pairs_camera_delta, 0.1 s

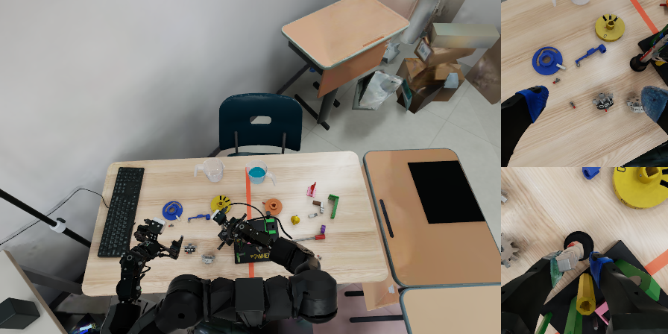R -99 254 1200, -39 18 90, 59 -70 40, 24. L -283 229 1062, 30 -25 92, 91 35 -21, 92. Camera 1242, -2 -50 -87

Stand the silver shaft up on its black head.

R: position x=-2 y=+1 z=+5 rotation rx=+0.1 ry=+0.3 rz=+0.0 grip=+1 | L: position x=+0 y=+0 z=+0 rotation rx=-0.1 ry=-0.1 rz=+0.1
